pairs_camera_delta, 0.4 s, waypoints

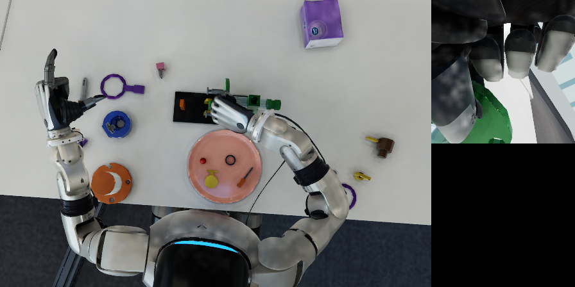R 25 -99 775, 2 -65 76, 100 8 5, 9, tips -9 -87 121, -11 -108 121, -1 -82 78, 13 -84 73, 29 -88 66. L -264 -133 651, 71 -70 5, -59 -63 -50, 86, tips 8 31 132, 5 148 130, 20 80 83, 32 82 74, 44 86 63. Camera 899, 0 -12 -99

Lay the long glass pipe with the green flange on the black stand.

R: position x=+0 y=+0 z=+3 rotation rx=-0.4 ry=-0.9 rz=+0.3 grip=-9 index index_x=+0 index_y=+0 index_z=+0 | L: position x=+0 y=+0 z=+0
